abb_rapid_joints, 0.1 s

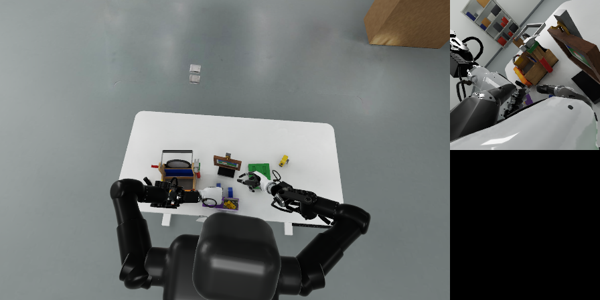R joints 68 -45 -4 110 2 -29 -19, 369 -61 184, 18 95 -25, 67 -30 -68, 26, tips -19 117 201, -19 169 220, -32 110 174, -53 115 167, -72 125 156. L joints -71 21 30 -89 130 13 5, 286 58 57, -5 4 -100, 4 -100 -4, 25, tips 30 114 189, 33 176 200, 39 126 148, 60 131 142, 82 134 135. Camera 37 5 1247, 41 0 -91, 4 -100 1
T_ROB_R: MoveAbsJ [67.5,-44.9,-4.1,110.0,1.5,-28.6,-18.9], vmax, fine, tool0;
T_ROB_R: g_MoveTo 26.4;
T_ROB_R: Set_thumb [-19.1,116.8,200.6];
T_ROB_R: Set_index [-19.5,168.7,220.0];
T_ROB_R: Set_middle [-31.5,109.6,173.8];
T_ROB_R: Set_ring [-53.0,115.3,167.2];
T_ROB_R: Set_little [-72.0,125.1,156.5];
T_ROB_L: MoveAbsJ [-71.4,21.2,30.3,-89.0,130.4,12.6,5.2], vmax, fine, tool0;
T_ROB_L: g_MoveTo 25.1;
T_ROB_L: Set_thumb [29.9,113.7,189.4];
T_ROB_L: Set_index [32.8,175.5,199.9];
T_ROB_L: Set_middle [38.6,125.9,148.2];
T_ROB_L: Set_ring [60.2,130.6,141.7];
T_ROB_L: Set_little [81.5,134.3,135.2];

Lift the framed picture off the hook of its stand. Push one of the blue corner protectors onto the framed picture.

T_ROB_R: MoveAbsJ [73.7,-43.1,-8.7,107.5,-10.3,-27.2,-20.3], vmax, fine, tool0;
T_ROB_R: g_MoveTo 34.2;
T_ROB_R: Set_thumb [-19.1,117.2,200.4];
T_ROB_R: Set_index [-19.4,169.5,220.0];
T_ROB_R: Set_ring [-52.9,115.3,167.2];
T_ROB_L: MoveAbsJ [-71.6,21.2,30.4,-89.0,130.2,12.3,4.9], vmax, fine, tool0;
T_ROB_L: g_MoveTo 0.4;
T_ROB_L: Set_thumb [29.7,113.5,189.5];
T_ROB_L: Set_middle [38.6,125.9,148.1];
T_ROB_L: Set_ring [60.2,130.6,141.6];
